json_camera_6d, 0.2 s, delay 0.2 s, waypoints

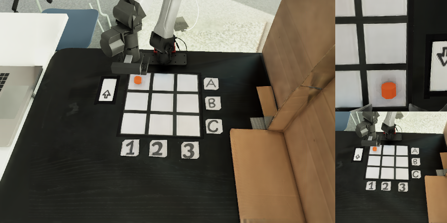R -125 -162 836, -2 66 75, -100 -5 3, 63. Camera 699, 1 -51 -86
{"arm": {"position": [-0.125, -0.162, 0.836], "rotation": [-0.058, 0.749, -0.660, -0.998, -0.055, 0.025], "gripper": 0.063}}

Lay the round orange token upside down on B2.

{"arm": {"position": [-0.123, -0.155, 0.832], "rotation": [-0.018, 0.415, -0.910, -1.000, -0.006, 0.017], "gripper": 0.064}}
